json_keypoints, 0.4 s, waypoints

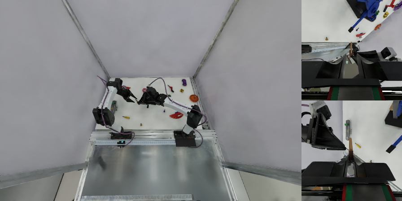R 251 112 230, 34 75 -57, 7 -63 -78, 15. L 275 162 236, 3 -61 -79, 61 -62 50, 34. Camera -146 2 970, 49 1 -87, -1 -100 -2
{"right": {"points": [210.3, 22.4, 299.2, 249.5, 123.2, 244.2, 252.1, 100.9, 216.7]}, "left": {"points": [271.3, 235.7, 330.4, 291.8, 145.7, 249.2, 259.1, 178.8, 222.1]}}

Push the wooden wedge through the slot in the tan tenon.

{"right": {"points": [210.1, 22.6, 301.4, 250.9, 118.5, 241.2, 252.4, 106.0, 225.6]}, "left": {"points": [271.8, 228.1, 315.1, 294.7, 138.4, 233.9, 261.5, 172.2, 205.9]}}
